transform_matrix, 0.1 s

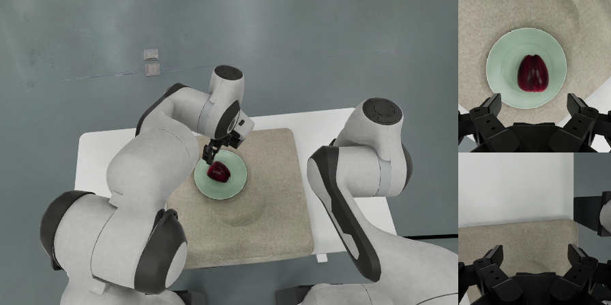R 324 -249 307, -3 0 -100, -100 1 3, 85. L 461 62 192, -21 13 -97, -79 56 25, 84. Camera 32 28 1155, 41 0 -91, -4 -100 -2
right matrix: -0.012 -1.000 -0.028 0.324 -1.000 0.012 0.004 -0.249 -0.004 0.028 -1.000 0.307; gripper: 0.085
left matrix: -0.575 -0.791 -0.210 0.461 -0.818 0.560 0.131 0.062 0.014 0.247 -0.969 0.192; gripper: 0.084

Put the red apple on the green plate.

left matrix: -0.577 -0.788 -0.216 0.460 -0.817 0.564 0.124 0.058 0.024 0.248 -0.969 0.192; gripper: 0.085
